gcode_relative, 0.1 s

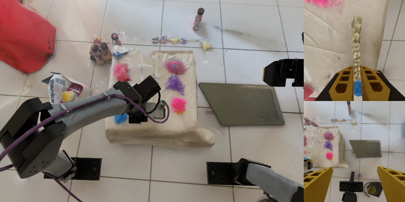R 270 -346 540, 45 3 -89, 2 -100 -3, 93. L 214 51 261, -1 -15 -99, -100 -1 1, 11. Camera 47 6 962, 31 1 -95, 3 -100 0

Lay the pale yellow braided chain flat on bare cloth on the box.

T2 G91 G1 X0.0 Y0.1 Z-0.4 A0.0 B0.0 C0.0 S0.0
